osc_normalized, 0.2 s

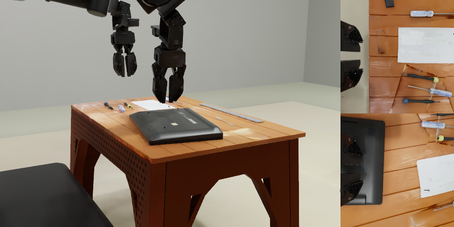R 374 -49 66, 7 27 -96, 98 -19 2, 14. L 400 345 102, 0 -15 -99, -100 -1 0, 14. Camera -176 -1091 284, 46 86 -22, 88 -48 -1

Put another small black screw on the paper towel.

[-0.094, -0.163, 0.005, -0.062, 0.011, 0.043, 0.65, 0.000, 0.000, 0.000, 0.000, 0.000, 0.000, 0.65]
